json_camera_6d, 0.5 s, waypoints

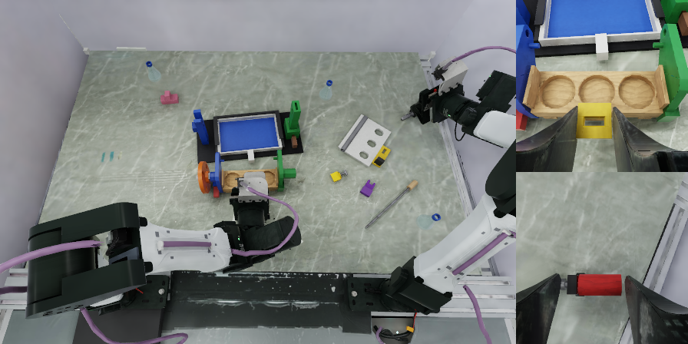R 469 -197 798, -26 -57 78, 88 -47 -5, 61. L -19 40 701, -5 -77 63, 100 -4 2, 30. Camera 720, 0 -39 -92
{"right": {"position": [0.469, -0.197, 0.798], "rotation": [-0.394, -0.673, -0.626, 0.883, -0.467, -0.054], "gripper": 0.061}, "left": {"position": [-0.019, 0.040, 0.701], "rotation": [-0.011, -0.632, -0.775, 0.999, -0.044, 0.023], "gripper": 0.030}}

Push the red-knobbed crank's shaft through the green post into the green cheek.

{"right": {"position": [0.469, -0.200, 0.802], "rotation": [-0.399, -0.671, -0.625, 0.882, -0.467, -0.062], "gripper": 0.062}, "left": {"position": [-0.019, 0.040, 0.701], "rotation": [-0.010, -0.632, -0.775, 0.999, -0.044, 0.022], "gripper": 0.000}}
